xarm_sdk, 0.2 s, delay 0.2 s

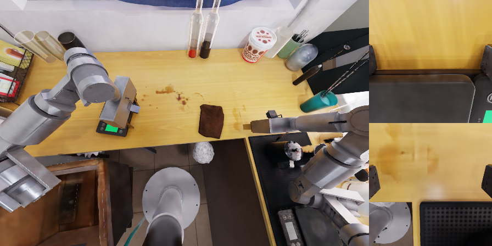R 401 -429 59, 26 1 -96, 0 -100 -1, 94. L 501 111 21, 0 -1 -100, -97 24 0, 94. Camera 276 -73 556, 31 -8 -95, -9 -99 5
right.set_servo_cartesian([400.9, -429.4, 59.4, -179.2, -15.2, 0.1])
right.set_gripper_position(850)
left.set_servo_cartesian([501.3, 110.9, 21.3, -180.0, -0.5, -104.0])
left.set_gripper_position(850)

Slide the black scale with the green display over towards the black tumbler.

right.set_servo_cartesian([400.9, -429.4, 59.6, -179.2, -15.2, 0.0])
left.set_servo_cartesian([512.5, 135.7, 20.9, -180.0, -0.3, -99.6])
